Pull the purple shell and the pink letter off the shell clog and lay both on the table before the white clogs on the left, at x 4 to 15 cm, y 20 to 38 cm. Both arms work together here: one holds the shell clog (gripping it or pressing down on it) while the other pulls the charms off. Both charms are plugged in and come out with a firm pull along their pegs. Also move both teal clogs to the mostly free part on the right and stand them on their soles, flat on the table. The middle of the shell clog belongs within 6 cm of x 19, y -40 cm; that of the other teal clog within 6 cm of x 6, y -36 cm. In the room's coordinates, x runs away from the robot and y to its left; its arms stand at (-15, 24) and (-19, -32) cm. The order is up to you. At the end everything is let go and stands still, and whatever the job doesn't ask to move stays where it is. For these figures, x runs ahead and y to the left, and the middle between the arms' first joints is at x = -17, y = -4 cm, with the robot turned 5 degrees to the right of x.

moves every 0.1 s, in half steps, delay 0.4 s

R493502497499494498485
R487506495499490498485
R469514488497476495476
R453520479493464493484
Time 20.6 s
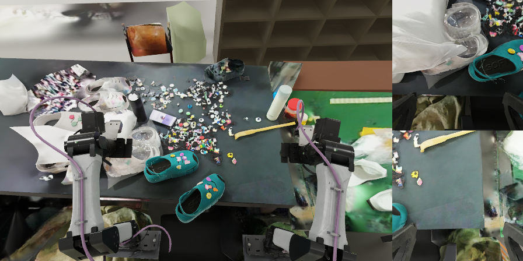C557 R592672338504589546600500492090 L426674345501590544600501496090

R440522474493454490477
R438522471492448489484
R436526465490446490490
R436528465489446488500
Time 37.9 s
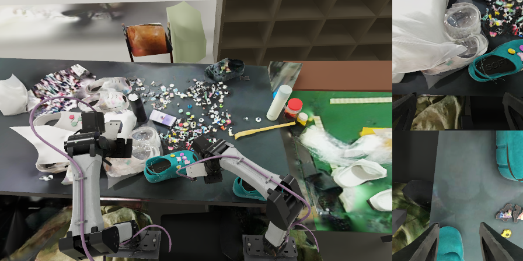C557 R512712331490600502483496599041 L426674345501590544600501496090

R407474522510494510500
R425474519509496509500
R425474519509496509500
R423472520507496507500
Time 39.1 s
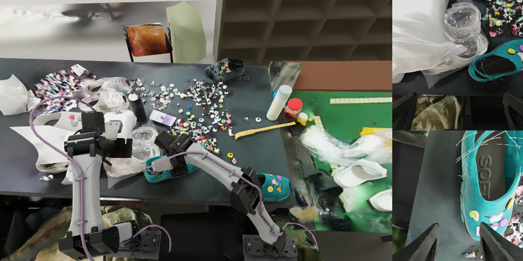C557 R476710339480598508473487595041 L426674345501590544600501496090

R470494509506500505500
R473496507506500505500
R479494505505500504500
R480486509506500505500
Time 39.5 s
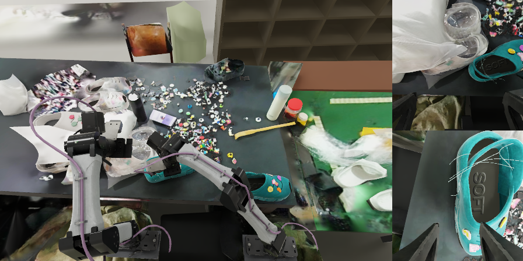C557 R469713340480598508471486595041 L426674345501590544600501496090

R478484511507500507500
R481488508506500505500
R480490507506500505500
R480488507506500505500
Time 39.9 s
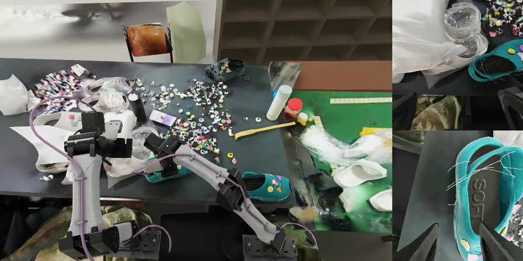C557 R466716340480598508470486594041 L426674345501590544600501496090

R485484506506500505500
R487480506506500505500
R492478506506502505500
R492478506506502505500
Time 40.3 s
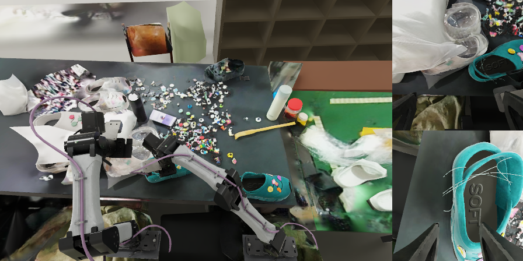C557 R464717341479597508470486594041 L426674345501590544600501496090

R492480506506502505500
R492478506506502505500
R492478506506502505500
R492478506506502505500
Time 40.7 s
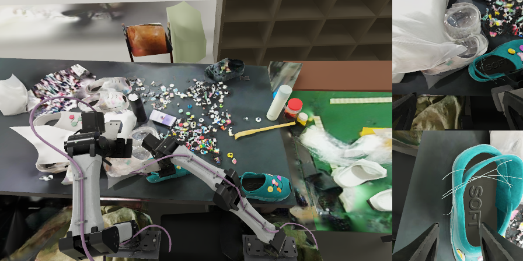C557 R464717341479597508470486594041 L426674345501590544600501496090

R492480506506502505500
R492478506506502505500
R492480506506502505500
R492480506505502504500
R492480506507502503500
R493480505507502503500
R497486502
R500490503
R500490503
R498490504
R498488504
R498488504
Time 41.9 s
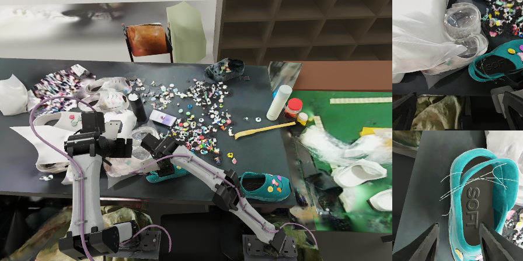C557 R463716341478597509470484594041 L426674345501590544600501496090

R498488504
R498490504
R498490504
R498490504
R498490504
R495498503
R492506503504498502500
R486526500504498499500
R478536501504496499500
R475544506504496499500
R479554508503498498500
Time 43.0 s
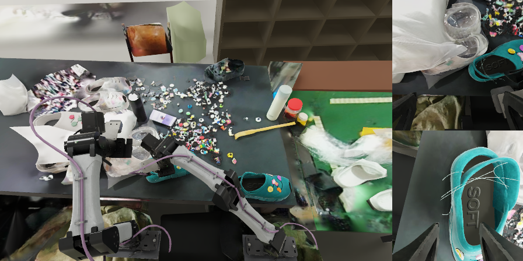C557 R463717341479597509470485594041 L426674345501590544600501496090

R485544510
R488532511503500498500
R486520512
R485518510503498500500
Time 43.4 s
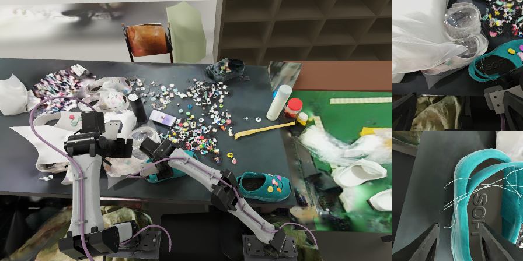C557 R461724340481598508468486594041 L426674345501590544600501496090

R489514508
R490502507
R492498506503500500500
R490502507
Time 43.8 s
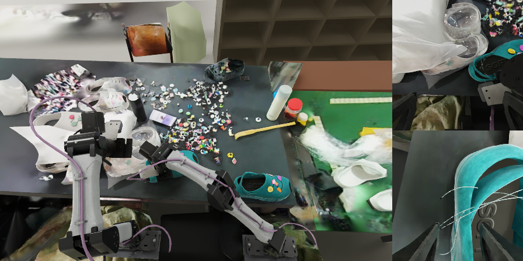C557 R460731341483598506468488594041 L426674345501590544600501496090

R492504506
hold
R497496502
R497494502503498500460
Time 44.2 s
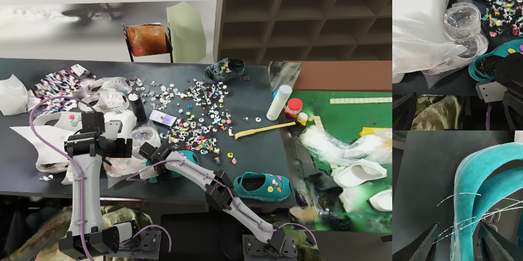C557 R459734341484598506468489594041 L426674345501590544600501496090

R497496502503498500460
R498494504503500500481
R496494505504500499495
R496494505504500499495
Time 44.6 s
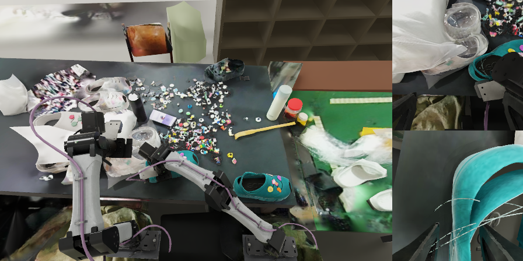C557 R459735341484599506468489594031 L426674345501590544600501496090

R496494505504500499495
R498498504
R498502501
R498502501
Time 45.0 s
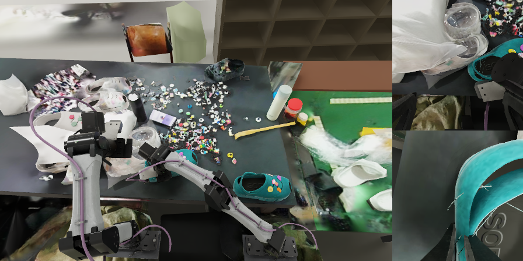C557 R459735341485599505467490594006 L426674345501590544600501496090

R498502504
R498502504
R498502504
R498502504
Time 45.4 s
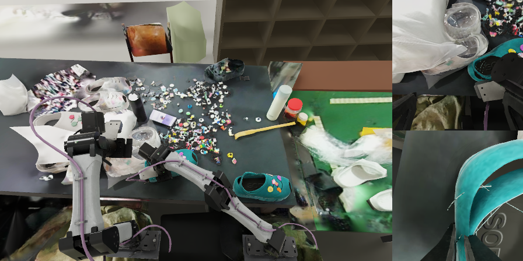C557 R459735341485599506467490594006 L426674345501590544600501496090

hold
R498502504
R498502504
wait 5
R498492504501500504495
R498480504500500507495
R503460508496504512495
R505438514496506518495
R519424516493518517495
R532410517490530514495
R546406516489544508495
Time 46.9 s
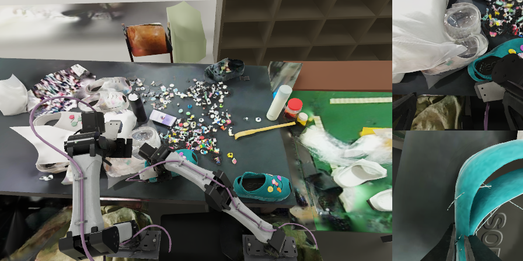C557 R459735341484599506467489594006 L426674345501590544600501496090

R552402517491550504495
R555406515491554501495
R554408513493556500495
R555414515496556501495
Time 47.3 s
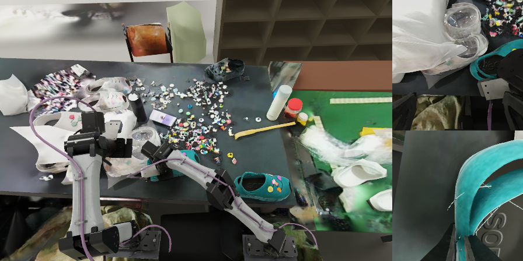C557 R462734342484599503474492596006 L426674345501590544600501496090

R553418516498556504495
R553422516502558506495
R552428517505560507495
R542432524509560509495
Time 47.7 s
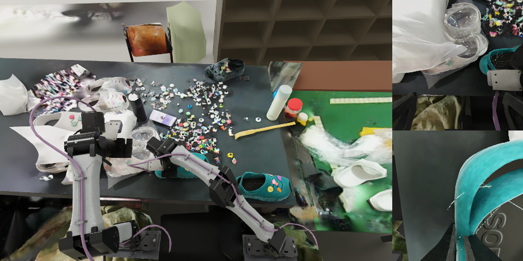C557 R469732343490599500498500600006 L426674345501590544600501496090

R536436526511560512495
R534440527511562512495
R534440527511562512495
R531438530513562511495
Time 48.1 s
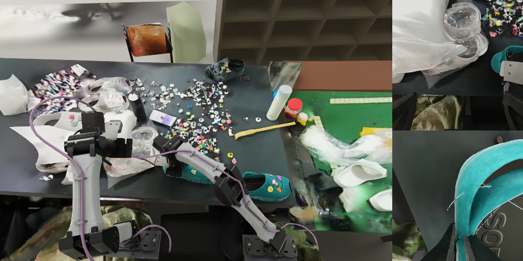C557 R478729343494600499524503597006 L426674345501590544600501496090

R530438528513562511495
R529440526511564509495
R530440525511564509495
R530442525511564509495
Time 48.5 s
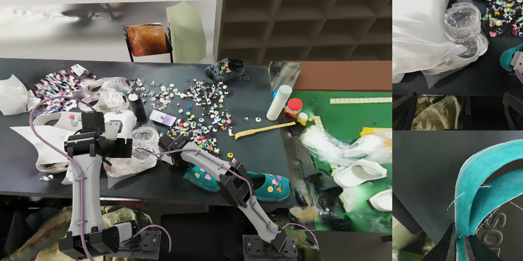C557 R483729344495600501550501587006 L426674345501590544600501496090

R531442522510564507495
R529442524510564507495
R529442524510564507495
R529444521510562507495
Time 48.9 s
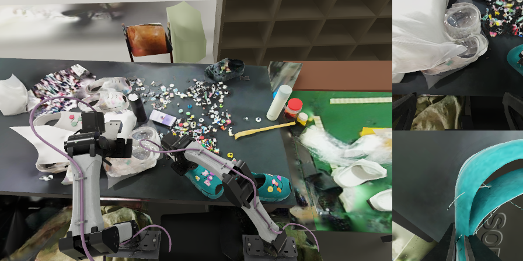C557 R487729346496600505572499570006 L426674345501590544600501496090

R529444521510562507495
R528442519510564507495
R528442519510564507495
R528444519507564507495
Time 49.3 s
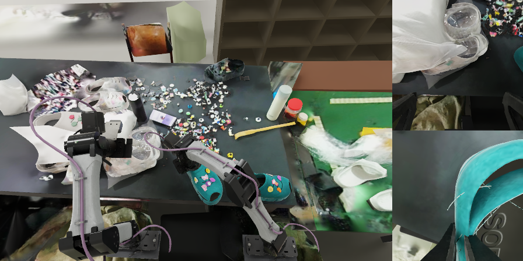C557 R490729348499600507588498547006 L426674345501590544600501496090

R530444518507564507495
R530444515506564505495
R530444515508564504495
R529444514508564504495
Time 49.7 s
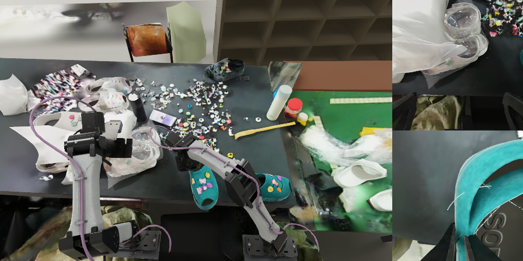C557 R493728349501600509598497520006 L426674345501590544600501496090

R529444516508564504495
R529446516505564504495
R529448516505564504495
R532456514504564502495
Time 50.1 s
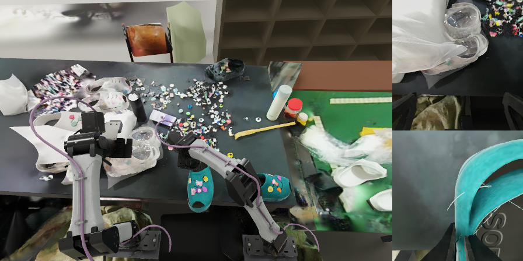C557 R495728350504599509600497492006 L426674345501590544600501496090

R534466510503562500495
R534470510502562499495
R534470510502562499495
R533472511500564500495 L512512499496498498484
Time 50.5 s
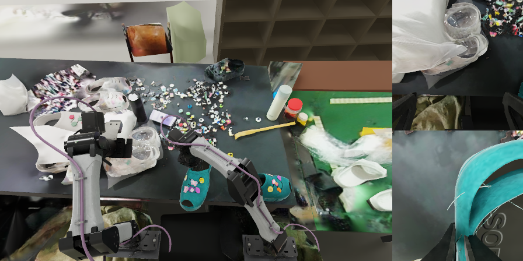C557 R497725352506599510593499464006 L426674345501590544600501496090

R536476509499564498495 L523522498491496494484
R537478508499560498495 L543544499485490489476
R536480506499554498495 L557560497478486483484
R535480505499548498495 L558566498474482481491
